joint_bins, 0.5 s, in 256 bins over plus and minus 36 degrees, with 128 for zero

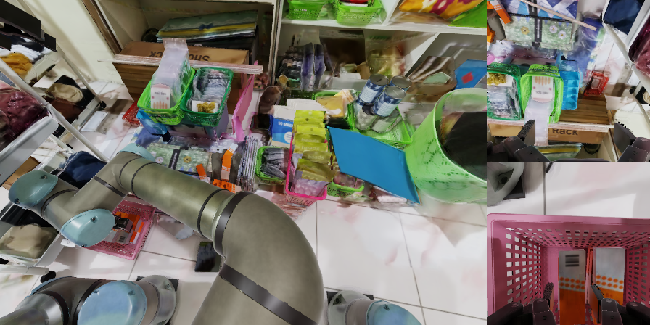R joints 154 -47 65 -107 -91 72, 205 432 89, -1 -2 -100, 12 99 -2, 43. L joints 91 -110 87 -101 -91 1, 440 441 551, 55 0 -84, -1 100 0, 87. Camera 77 0 750, 51 6 -86, 7 -100 -3

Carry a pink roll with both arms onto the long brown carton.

128 123 124 137 128 128 59 128 128 128 128 128 128 254
